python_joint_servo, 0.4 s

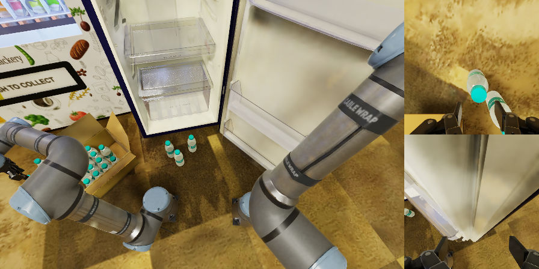R joints -140 -76 -45 -130 112 -45, 151 -451 723, 48 1 -88, -1 -100 -2, 88. L joints 162 -60 72 -102 -90 -71, 89 920 196, 0 0 -100, 61 79 0, 52. Camera -179 -5 1087, 52 4 -85, 5 -100 -1
right.servo_j([-2.436, -1.331, -0.780, -2.273, 1.948, -0.790])
right.gripper.move(0.088)
left.servo_j([2.823, -1.050, 1.259, -1.775, -1.574, -1.239])
left.gripper.move(0.052)

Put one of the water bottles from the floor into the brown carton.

left.servo_j([2.825, -1.044, 1.250, -1.772, -1.573, -1.237])
